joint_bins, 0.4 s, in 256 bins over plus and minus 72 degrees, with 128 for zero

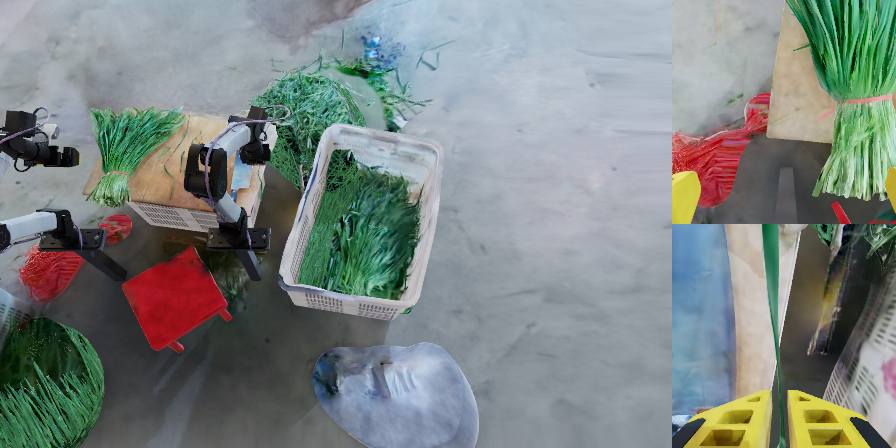R joints -16 82 53 -52 -3 -16, 257 -342 451, 17 1 -99, 1 -100 -1, 8. L joints -5 52 58 -72 -2 -4, 192 270 564, 41 -1 -91, -1 -100 0, 94. Camera -612 -613 1703, 45 0 -89, 0 -100 0

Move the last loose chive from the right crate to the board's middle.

174 138 135 129 136 169 18 128 128 128 128 128 128 254
